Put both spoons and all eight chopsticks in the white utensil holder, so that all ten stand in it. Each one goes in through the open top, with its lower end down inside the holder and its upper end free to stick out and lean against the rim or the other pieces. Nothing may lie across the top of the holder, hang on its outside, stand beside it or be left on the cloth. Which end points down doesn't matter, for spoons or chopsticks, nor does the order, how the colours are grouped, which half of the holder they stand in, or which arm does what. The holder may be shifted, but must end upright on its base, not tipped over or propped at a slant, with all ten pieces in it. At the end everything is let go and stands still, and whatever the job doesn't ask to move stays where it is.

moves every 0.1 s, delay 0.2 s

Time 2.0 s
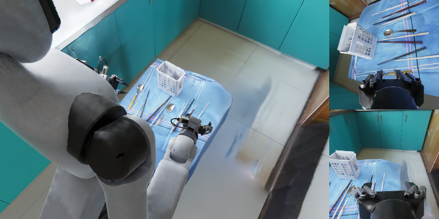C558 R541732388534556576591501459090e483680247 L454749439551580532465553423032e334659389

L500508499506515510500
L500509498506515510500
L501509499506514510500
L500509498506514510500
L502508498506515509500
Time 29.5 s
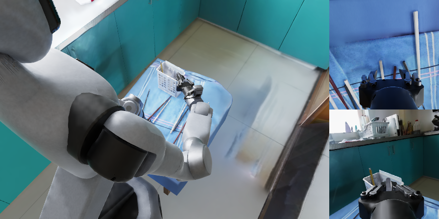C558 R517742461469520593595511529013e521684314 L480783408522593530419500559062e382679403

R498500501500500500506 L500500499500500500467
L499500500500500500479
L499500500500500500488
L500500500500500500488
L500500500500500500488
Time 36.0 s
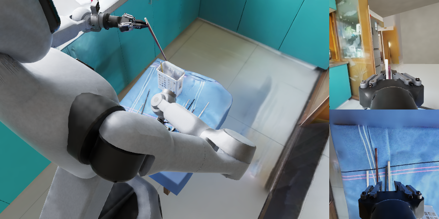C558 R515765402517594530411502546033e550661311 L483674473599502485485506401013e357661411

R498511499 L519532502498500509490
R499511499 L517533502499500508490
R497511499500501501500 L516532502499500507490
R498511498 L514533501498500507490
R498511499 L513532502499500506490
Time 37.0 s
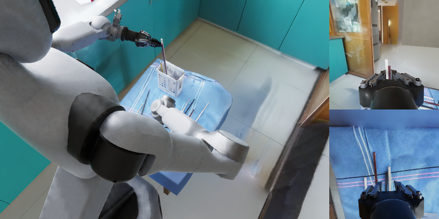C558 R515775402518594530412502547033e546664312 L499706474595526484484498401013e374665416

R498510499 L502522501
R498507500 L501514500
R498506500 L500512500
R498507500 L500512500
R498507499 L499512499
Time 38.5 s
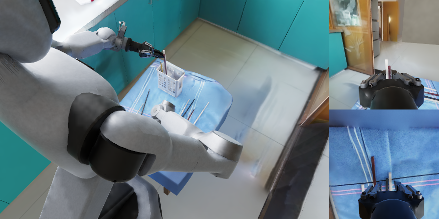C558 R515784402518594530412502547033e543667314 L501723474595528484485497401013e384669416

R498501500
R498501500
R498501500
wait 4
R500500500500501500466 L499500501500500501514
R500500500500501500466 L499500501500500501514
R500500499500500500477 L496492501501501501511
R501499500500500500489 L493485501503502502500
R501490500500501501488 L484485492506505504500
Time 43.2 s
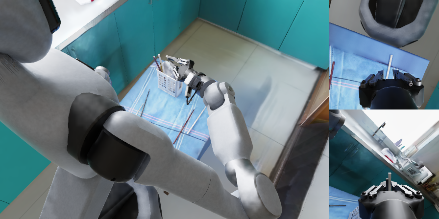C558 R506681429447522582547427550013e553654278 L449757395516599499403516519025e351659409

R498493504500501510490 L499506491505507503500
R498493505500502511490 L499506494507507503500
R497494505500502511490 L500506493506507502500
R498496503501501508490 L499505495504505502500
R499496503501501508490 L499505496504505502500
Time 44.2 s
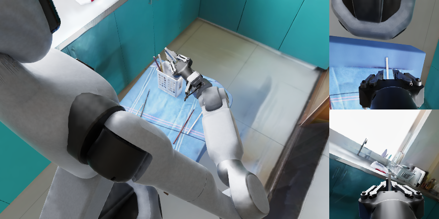C558 R503675433446502584572449548013e549661280 L448763390510598518410501543025e359666408

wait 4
R503503506497500502490 L500504500
R506507511493500504490 L500507499
R511513518490500506490 L500509499
R513517522488500507490 L501509498
R515522525488500508490 L500509498
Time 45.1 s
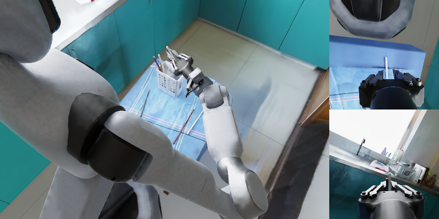C558 R504676436446505584574456550013e549662283 L448765391509598519410501543025e360666408

R516523525488500507490 L500509498
R515528524488500507490 L500509498
R515527523489500506490 L500509499
R513530521489500506490 L500509498e504500502
R513529520490500506490 L500509498e505500503
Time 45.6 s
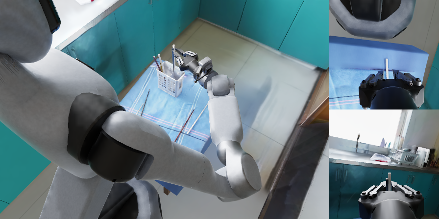C558 R510686447444514582578476557013e548664295 L448769390509598519410501543025e360667407

R512530518492500505490 L501508499
R511530516492500504490 L501508500
R510530514493500503490 L501508500
R508528512494501503490 L500509499
R507527509495501503490e489506518 L500509498
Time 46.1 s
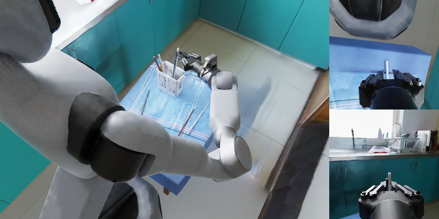C558 R515701457442522579580495560013e545666310 L448773390509598518410501543025e362668408

R505526507496500502490 L500509498
R505523506 L500508499
R504521503 L499508499
R502514501 L500505498
R500512500 L500505498
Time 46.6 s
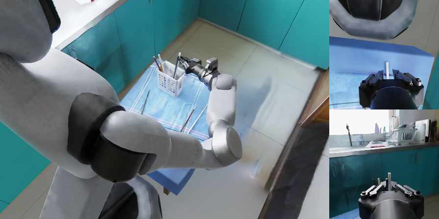C558 R517713461442524578580501560013e541668319 L448777390509598519410501543025e363669407

R500512500 L501506498
R499511499 L500506499
R500510499 L500505499
R500509499 L500505499
R499510499 L500506498
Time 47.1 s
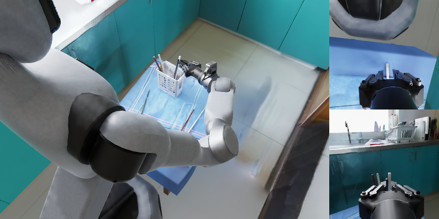C558 R517718462442524578580502559013e539669321 L448780390509598518410501543025e363670406

R499507499 L500504498
R499507499 L500505498
R499507499 L501506498
R499506499 L500505498
R499504499 L500502499
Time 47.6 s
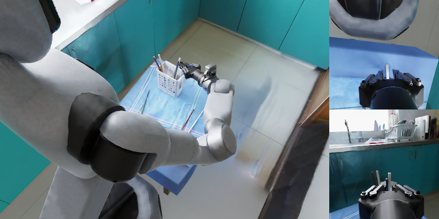C558 R517722462442524578580502559013e537670323 L448782390509598519410501543025e364671406

R499502499
hold
hold
hold
hold
hold
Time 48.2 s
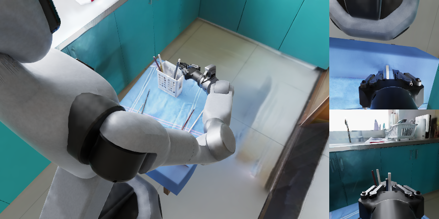C558 R517723462442524578580502560013e537670323 L448783390509598518410501543025e364671406

hold
R501500500500500500514 L500500500500500500475
R501500500500500500514 L500500500500500500475
R502492497500499499512 L500500500500500500485
R504484494500497497500 L500500500500500500495
R510483485500495493500 L501491502500499499495
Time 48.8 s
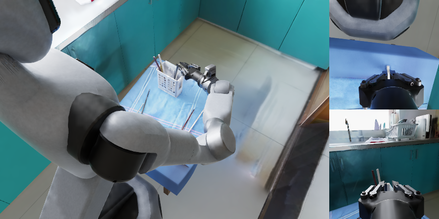C558 R517723461442525577580501560024e538669323 L448783390509598518410501543006e364671406

R512486478500494491500 L502482503499498499495
R511493477500493491500 L504472509498497498495
R508498479500493491500 L508466515498496497495
R507499483500494492500 L509467517499495497495
R507501482500494492500 L510468516498495496495
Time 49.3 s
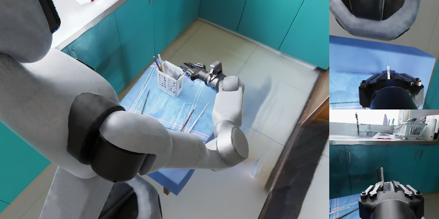C558 R521717454438532572574493567026e544665317 L448778391510598517409502541006e362669407

R506502482500493491500 L510468517497494495495
R506502482500494492500 L509469520497494495495
R507502483501494492500 L510469519497494495495
R506505482500494491500 L510468520497493495495
R506505483500494492500 L511469519498494495495
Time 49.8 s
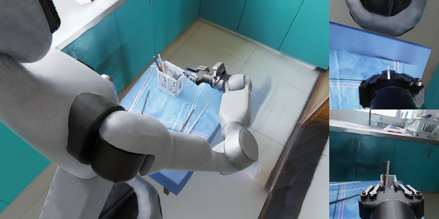C558 R525719444436542564563481575026e549661313 L452761399515598512405511530006e357661411

R505505484500494492500 L511469520498494495495
R505507483500494491500 L511468519497493495495
R505506484500494492500 L511470521497494495495
R505507482500493491500 L511470520496493494495
R506510480500491489500 L511469521496492492495
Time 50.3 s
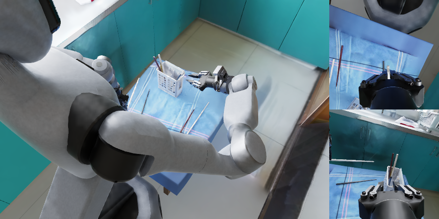C558 R528722435436551557551472581026e553657309 L457746408522597508404520518006e352655414

R505512479500490488500 L511468522496491492495
R505512480501491488500 L511468522495491492495
R504512480501491488500 L512468522494492491495
R504513481500491488500 L511468523495492492495
R503512484500491488500 L510469523495492492495
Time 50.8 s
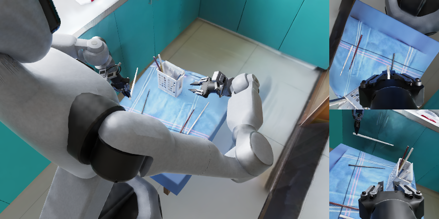C558 R531728425440564548530463588026e555654306 L462731417534594502406534501006e347648415

R503512484501491488500 L512469523494492491495
R502513484501491488500 L510470524493492492495
R502513484500491489500 L511469523493492492495
R501512486500491489500 L511469524493492491495
R502513487501491488500e500501494 L511470523493493491495
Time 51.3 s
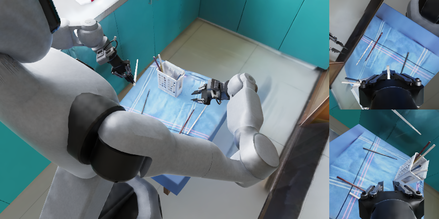C558 R533736416448577538506459591026e557651302 L468716426548588496413546483006e343642416

R500513487501491489500e499502494 L510471523492493491495
R498513488501491489500 L511470523491493491495
R500513488501491489500 L511470524491492491495
R498513488500491489500 L512469523491492491495
R499514488500491489500 L511470522490493491495e503506499
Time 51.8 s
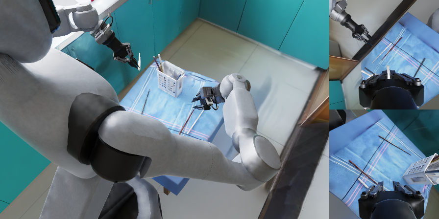C558 R535742410461586532482459589026e558651300 L474701436562577489425556464006e341639416

R498513489501491489500 L512470523490493491495e505508500
R499513489500491489500 L513471522489493491495
R497514489500491489500 L513471521489494491495
R497513491501491489500 L513471522489494490495
R496512491501491490500 L513471522488493491495
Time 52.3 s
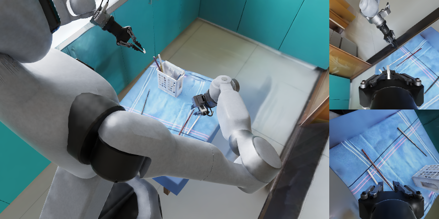C558 R536749405475593527459465584026e558650299 L481686445576563484440558445006e343641416

R497512491500491489500 L513473520487493491495
R497512492500491489500 L513473519487494491495
R495512493500491489500 L512476518487494491495
R494512493500491489500 L512477518487493491495
R494512493500491490500 L511481516486493492495
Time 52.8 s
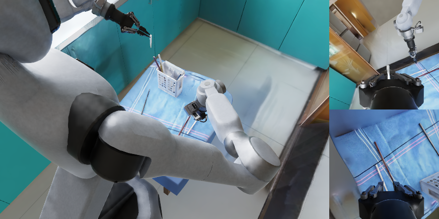C558 R536755401491596525439475575026e558651299 L488672454587545480456551426006e348646417

R494511494500491490500 L509484514486494492495
R496507496500495494500 L505491509492496495495
R494506497501495495500 L505493508492496495495
R498506497501494493500 L506490507489496494495
R494507495500494494500 L505494507490496495495
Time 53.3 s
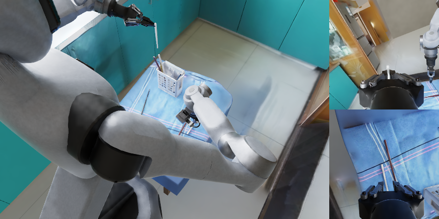C558 R536759400504597526426486566026e557652300 L492664461594529481471539413006e352650417

R495506497500495494500 L504495507492496496495
R496506497500495494500 L504495505491496496495
R495506497500495494500 L504495505491496495495
R496505498500496495500 L502496504494497496495e504510495
R495506498500496496500 L502497504494497497495
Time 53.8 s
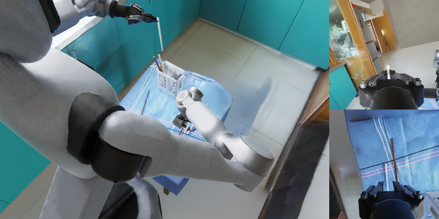C558 R535761399513595527419494559026e556653301 L495661463597519484479527406006e354653416

R496507498500496495500 L503495504492497496495
R496506497500497496500 L503497503494498497495
R496503498
R498501499
hold
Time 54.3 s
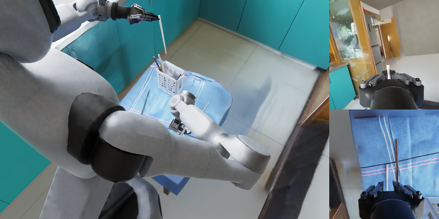C558 R534764398520594529415502553026e555655303 L496660465599511487485516402006e355658414

R498501499
hold
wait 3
R500503500 L501507502499500501495
R500507500 L503515503
R500509499 L505525504497500502495
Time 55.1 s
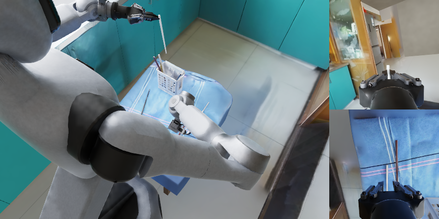C558 R534764398520594529415502553026e555655303 L496660466599510487486516402006e356658414

R501510499 L505531505496500503495
R501509499 L505534507496500503495
R501509499 L506536507496500503495
R500509499 L506537506497500503495
R500510500 L505537506497500502495
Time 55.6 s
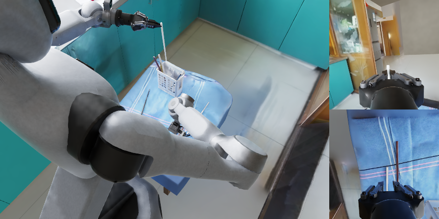C558 R534768398520594529415502553026e554657304 L498673468598513487486510402006e361661414

R500510500 L504536506497500502495
R501509499 L504537506497500502495
R501509499 L504535505497500502495
R501509500 L504535504497500502495
R501509500 L503532504
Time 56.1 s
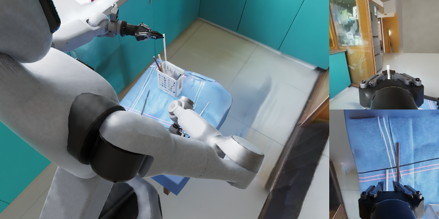C558 R534772397520594529415502553026e553658304 L501691471598516486485504401007e368665414

R501509500 L502531503498500502495
R501509499 L501528502
R501509499 L502526502
R501509500 L501524501
R501509500 L501522500
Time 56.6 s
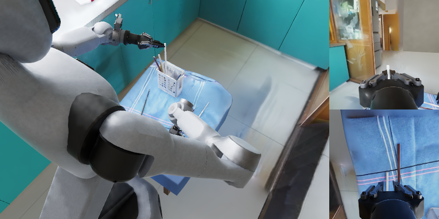C558 R534776397520594529415502553026e551660305 L502706473597517486486501401007e376668414

R501506500 L500513500
R501506499 L500511499
R500506500 L500511500
R500506500 L501511499
R501505500 L500509499
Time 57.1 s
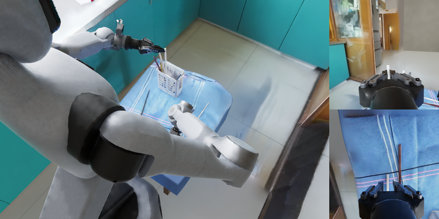C558 R534780397520594529415502553026e550661306 L502714473597518486486501401007e381669414

R501505500 L500508499
R501506500 L500509499
R501504500 L501506499
R501505500 L500505499
R500507500 L500506498
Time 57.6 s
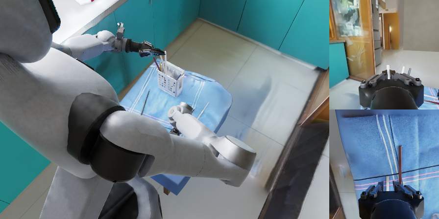C558 R534782397520594529415502553026e549662307 L502718473597518486486501401007e384670414

R500506499 L500506498
R501503499 L501503498
hold
hold
hold
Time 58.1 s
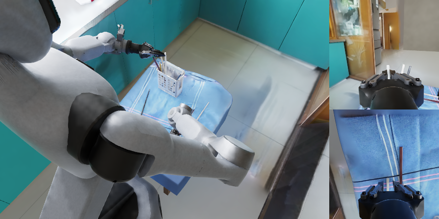C558 R534784397520594528415502553026e549663307 L502720473597518486486500401007e385670414

R501500500500500501474 L500500499500501500520
R501500500500500500474 L500500499500501500520
R501500500500501500484 L497492501501501501516
R501499500500501500494 L493485501502502502505
R500490501500501501494 L484484492506505504500
R500481502501501502494 L478489482508507505500
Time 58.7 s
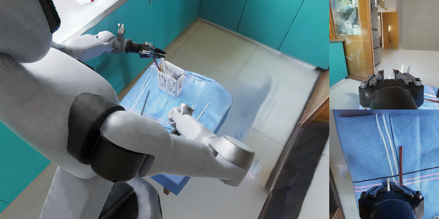C558 R534784397520594529415501553006e549662307 L502718473597519485484501401025e383670414

R501469506502503504494 L479497476508507505500
R500463508502505506494 L484502476507507505500
R499463511503505506494 L487504477506506505500
R499463511504505507494 L488504480507506505500
R498463510504506508494 L487506478507507505500
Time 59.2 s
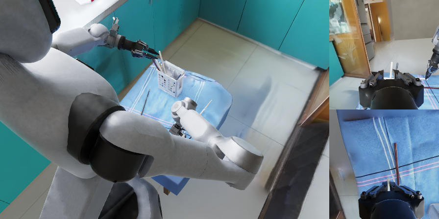C558 R533775398515595528418496557006e552659304 L494715466593529478475511404025e371666414

R500464511504506508494 L488506479506506504500
R498464512505507509494 L488509479507506505500
R499463511505507510494 L487511477508507506500
R499469510504506508494 L490507481506506504500
R499468512505506509494 L489509479507507505500
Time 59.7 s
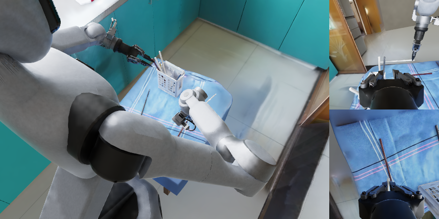C558 R532756402504594533428479566006e557652298 L487719455587541473462521410025e361663413

R496465512506508512494 L487514476509508506500
R500461513506509513494 L486515474510509507500
R498461513506508514494 L487516473510510507500
R498462514507507514494e501496485 L489515475510510507500
R498462513507507514494e500497485 L489516476510509507500
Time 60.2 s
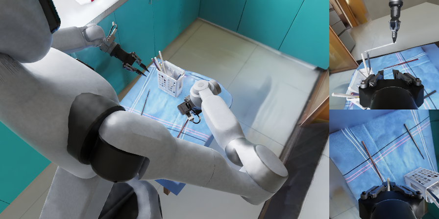C558 R530740406489591541444460573006e559648291 L481726444578555470448529420025e355659412

R496464512506507515494 L489516477510509507500
R496463512506507514494 L490516478509510507500e497500498
R497464512506507514494 L492516480509510507500e499502498
R496464512505506515494 L493516480510509507500
R496464512505505515494 L493516480510509507500
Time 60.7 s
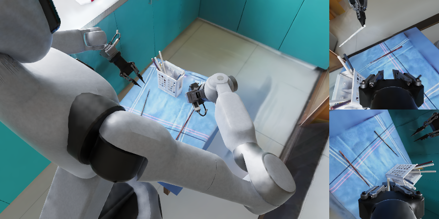C558 R528722413472580552467441573006e560645285 L475734434564570469431535436025e352657412

R498464513505506515494 L493516481510510507500
R498464513505506516494 L493516484510510507500
R496466513504505516494 L495514484510510507500
R496466513504504516494 L495514484510510507500
R496465513504504516494 L496514485510510507500
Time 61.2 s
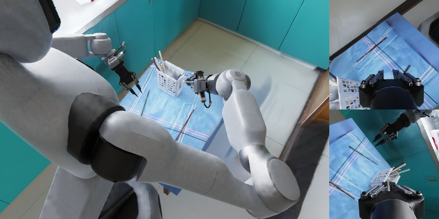C558 R524706418458567561490430570006e560643283 L472742426551582474419536453025e353657412

R496465514503504517494 L496514486510510507500
R494466514503504517494e496509504 L497513487510510507500
R494468514503504517494e496511505 L497512488510510507500
R493469513502504518494 L498512488510510507500
R494473512501503517494 L498512489510510507500
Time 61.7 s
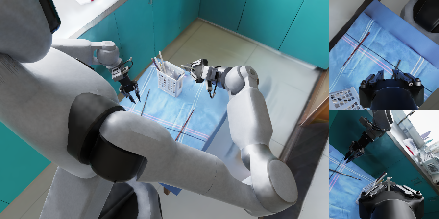C558 R520687425443546568521428566006e560645284 L469751420534593485407530477025e357659414

R494475512501503517494 L498512489510510507500
R494478511501503518494 L498511491511510508500
R494481510501503518494 L498510491510510507500
R497489506500502511494 L500505494506506504500
R498491506500502510494 L499506496506506504500
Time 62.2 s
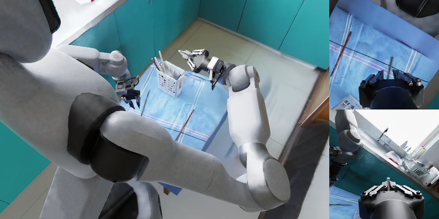C558 R516673431436525572546437563006e558649286 L468757415520598499402520499025e365662415

R497488507500503513494 L499507498508507505500
R496491506500502511494 L499506494506506505500
R498493505500502510494 L499505496506505504500
R499492505499502511494 L499505498506506504500
R498494505499502512494 L499505496506506505500
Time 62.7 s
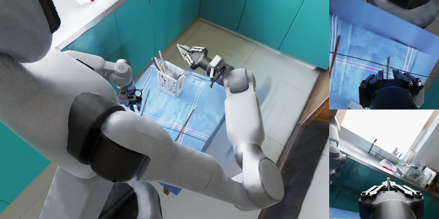C558 R514669433435513574559447561006e556652287 L467760413513599508401512511025e370665415

R498495504500502508494 L500503498505504504500e512497507
R498497504500502507494 L500505498504504503500e512496508
R497494504499502509494 L499506500506505504500
R497496504499501507494 L498505499504504503500
R499498502500501503494e496507501 L499503498
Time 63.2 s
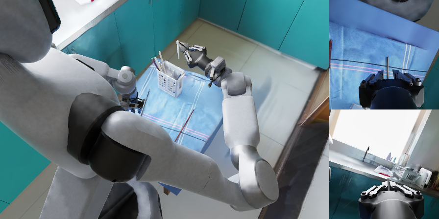C558 R513666436436502577570460559006e554656288 L467762412507598518402503522025e376665417

R500498501e497505500 L498501502
L499500503
R499498500 L499500503
L499500502
L499500501
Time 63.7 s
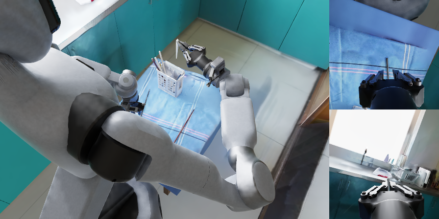C558 R513665436437500578572464559006e553658288 L467763411506598520403501525025e378666417

L499500501
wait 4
R501506505497500501494 L500504500
R502511510495500502494 L500507500500499500500
R504518517492500503494 L501509499
R506524521489500503494 L501510498500499500500
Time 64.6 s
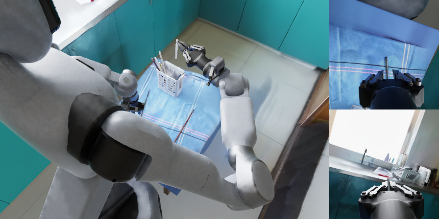C558 R513666437437501578573466560006e553658290 L467764412506598520403501524025e378666417

R506527523489500503494 L501510498e506499503
R507528522490500503494 L501509498500499500500e506498504
R507531521490500503494 L502508500
R507531521490501503494 L502509499
R507532520491501503494 L501509498499499500500
